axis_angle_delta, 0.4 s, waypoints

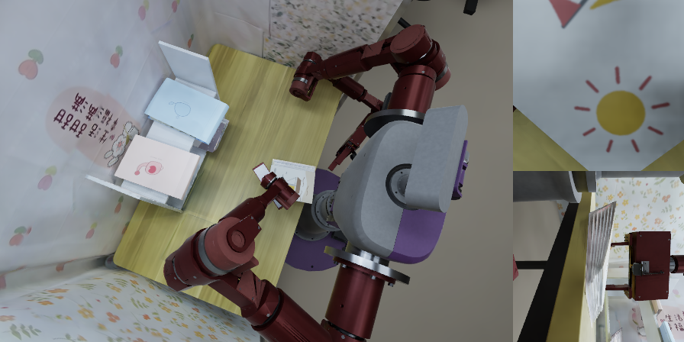R 49 -174 15, 32 95 1, 0 -1 100, 92. L 244 13 22, -7 -10 -99, -81 59 -1, 92. Camera 243 190 1043, 8 -21 -97, -93 -36 0

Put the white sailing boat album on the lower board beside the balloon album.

right position: 0.0 0.0 0.0; gripper: 9.2
left position: -1.1 -1.9 0.0; rotation: -0.50 0.27 -0.82 1.8
